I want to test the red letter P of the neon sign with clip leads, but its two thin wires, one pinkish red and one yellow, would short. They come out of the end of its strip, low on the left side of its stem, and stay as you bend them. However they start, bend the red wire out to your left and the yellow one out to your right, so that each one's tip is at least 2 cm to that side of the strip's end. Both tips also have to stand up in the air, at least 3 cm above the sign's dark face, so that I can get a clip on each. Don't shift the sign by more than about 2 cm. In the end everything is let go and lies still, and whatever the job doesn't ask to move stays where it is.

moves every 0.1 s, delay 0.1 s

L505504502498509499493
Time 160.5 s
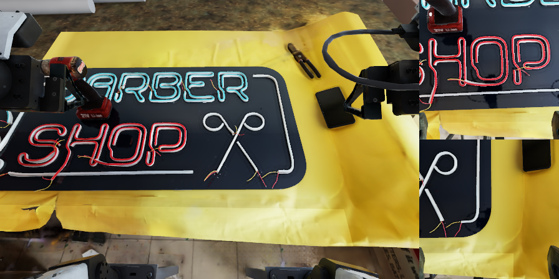C559 R571568301500589546600500500098 L435568305500588548600501499098

L510509504496518499493
L519518507493531500483
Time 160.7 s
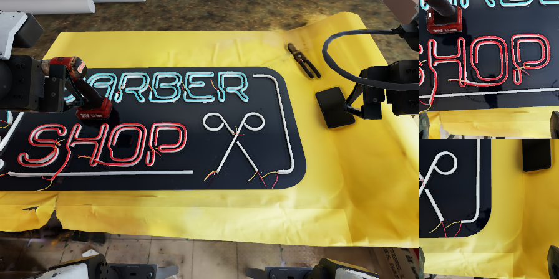C559 R571568301500589546600500500098 L435569306502589546600501493092

L526524507491541501486
L532533508489552503476
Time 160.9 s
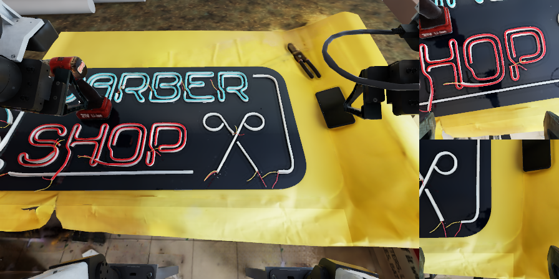C559 R571568301500589546600500500098 L437573308508591541597501478078

L537540507488559504483
L541549507489567507473
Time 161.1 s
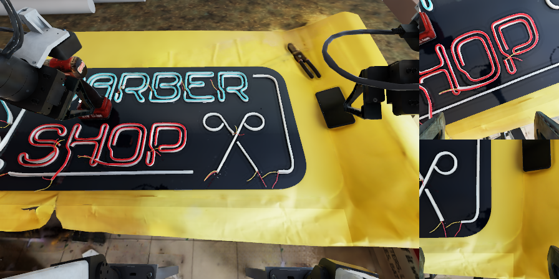C559 R571568301500589546600500500098 L442579310516593532588501453062

L541555506489571508481
L538560505492573511472
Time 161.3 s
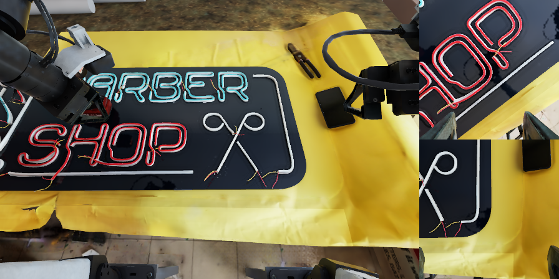C559 R571568301500589546600500500098 L448588311521596518567499426044

L534562507494574512481
L528564506498572513477
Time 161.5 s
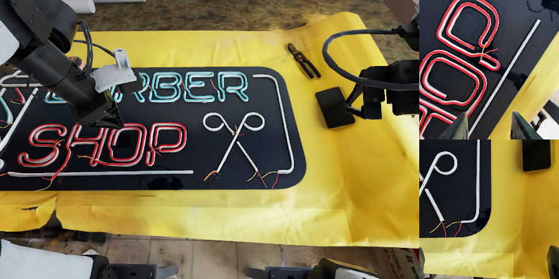C559 R571568301500589546600500500098 L455598312520598505536497407026

L522563508501570514486
L516561507504564513493
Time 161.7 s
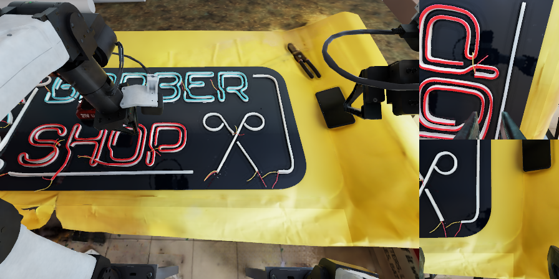C559 R571568301500589546600500500098 L460609313515599498502497400012

L512558508505560512500
L507552508506550510500
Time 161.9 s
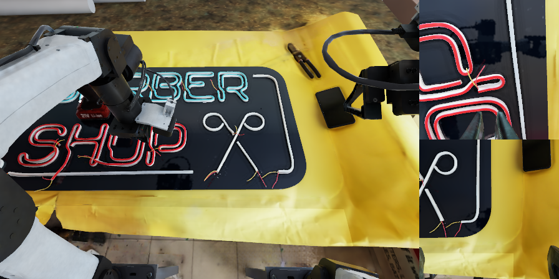C559 R571568301500589546600500500098 L463619313508600496471498404012

L504547509506543508500
L501536507505529505500
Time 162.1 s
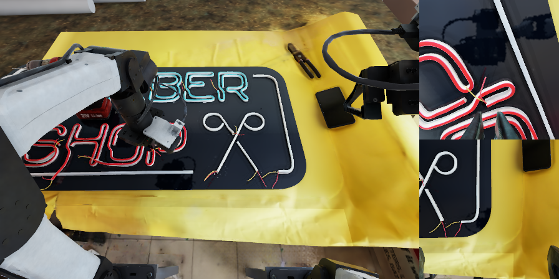C559 R571568301500589546600500500098 L464625314504600496455498411012

L501529506503518503500
L501517504501510502500
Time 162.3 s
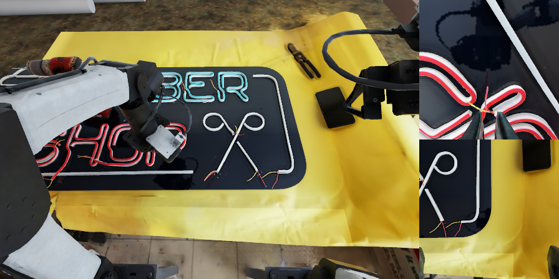C559 R571568301500589546600500500098 L463631315501600500442500419012

L501510501500506501500
L501505498498504501500
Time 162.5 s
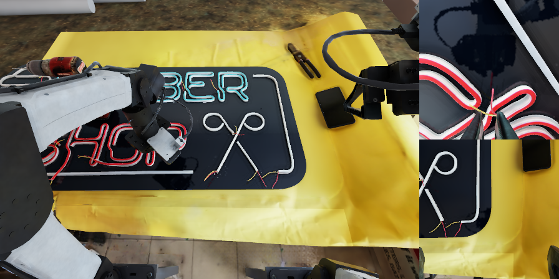C559 R571568301500589546600500500098 L464633317500600502439502420012

L500504495497503501500
L500504493496502501500
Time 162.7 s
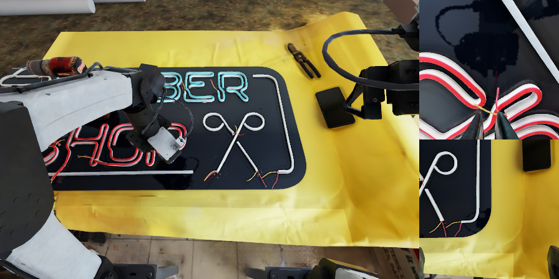C559 R571568301500589546600500500098 L464633317500600503439502421012

L500504493496501501500
L500503493496501501500
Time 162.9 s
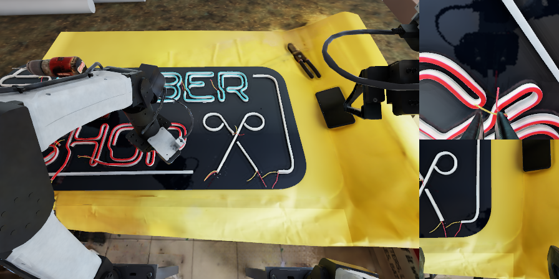C559 R571568301500589546600500500098 L464633317500600502438502421012

L500502493497501501500
L500501494
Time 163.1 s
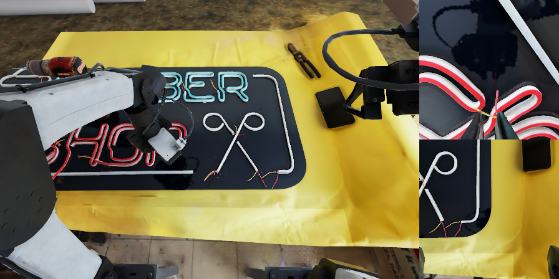C559 R571568301500589546600500500098 L464634317500600501438501422012

L499500496
L499500497
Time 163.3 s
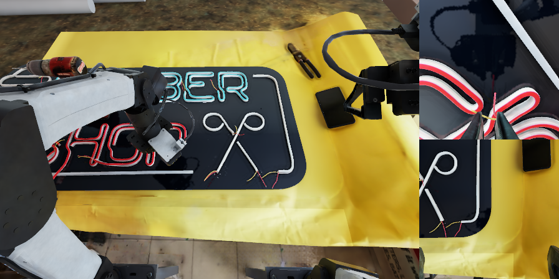C559 R571568301500589546600500500098 L464634316500600500437500422012

L499500498
hold
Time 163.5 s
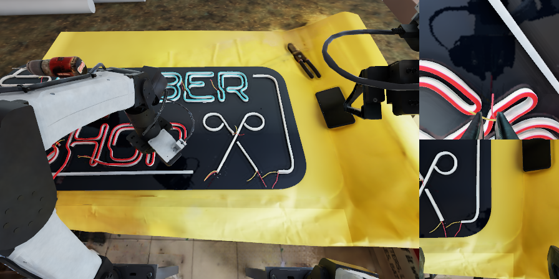C559 R571568301500589546600500500098 L464634316499600500437499422012

hold
hold
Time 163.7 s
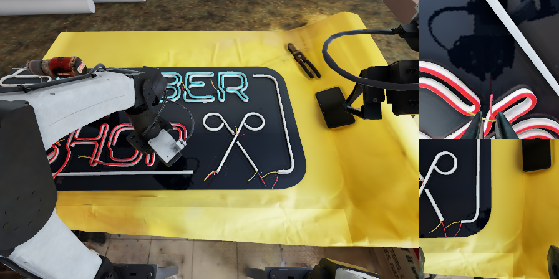C559 R571568301500589546600500500098 L464634315499600499437499422012

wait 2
L500505499500502499500
L500510498500505499500
L500514499501506499500
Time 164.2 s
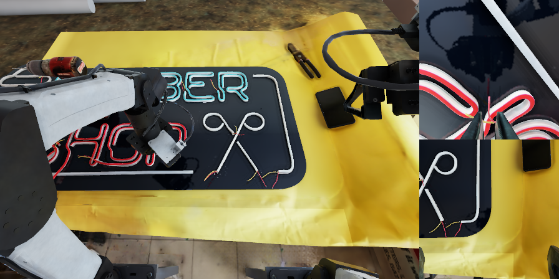C559 R571568301500589546600500500098 L463635314499600498436498423012

L502514504502505499500
L502511507503503499500
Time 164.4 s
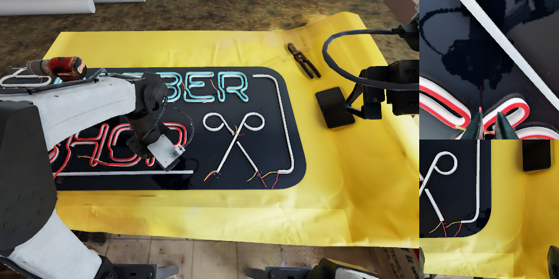C559 R571568301500589546600500500098 L463638313499600497434497425012

L503508508503502499500
L502505507
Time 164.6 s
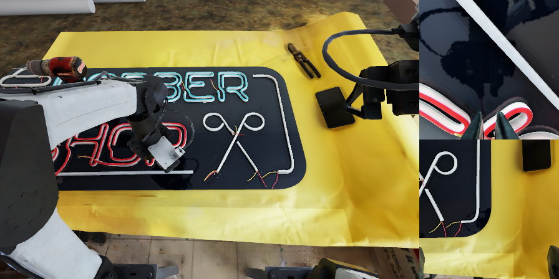C559 R571568301500589546600500500098 L463639313499600497433497426012

L502503506
L502503505
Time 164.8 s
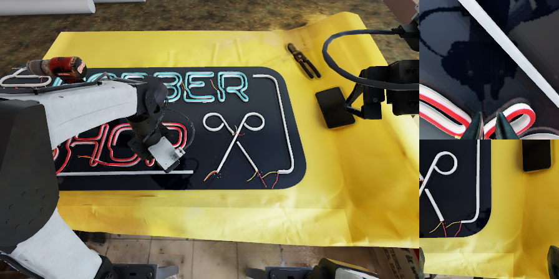C559 R571568301500589546600500500098 L463639314499600498433498426012

L502503504
L502503504
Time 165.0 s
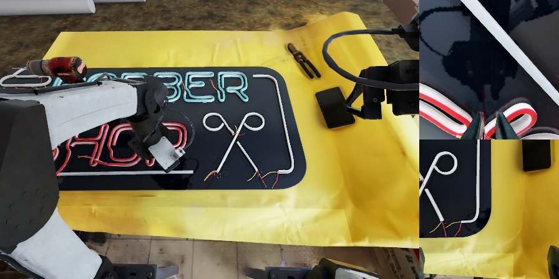C559 R571568301500589546600500500098 L463639314499600499433498426012

L501502504
L501501502
